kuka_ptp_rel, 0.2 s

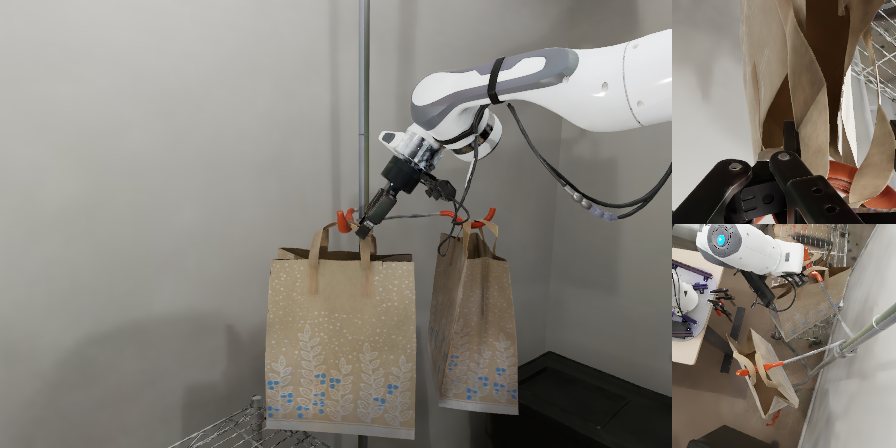R joints 13 -7 -21 -107 28 120 -61, 623 -4 432, 41 40 -82, -69 72 0, 50. Camera 59 635 580, 70 -70 -16, -71 -71 0

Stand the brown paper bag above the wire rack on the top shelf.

PTP_REL {A1 -0.32, A2 1.19, A3 -0.80, A4 2.65, A5 2.16, A6 -3.66, A7 0.66}
GRIP(10.3)
